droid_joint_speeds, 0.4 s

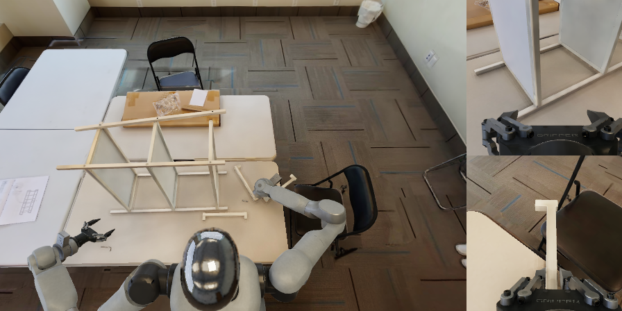R joints 2 47 -70 89 134 23 76, 548 -343 16, 34 -45 -82, -80 -60 0, 20. L joints 117 -46 -91 -86 -27 12 75, 298 576 150, 69 -42 -59, -51 -86 2, 102. Camera -97 -46 1387, 55 -1 -84, -1 -100 1

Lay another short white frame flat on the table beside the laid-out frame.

[0.05, 0.01, -0.08, 0.00, 0.04, 0.01, -0.03, 1.00, 0.00, 0.00, 0.00, 0.00, 0.00, 0.00, 0.00, 0.00]
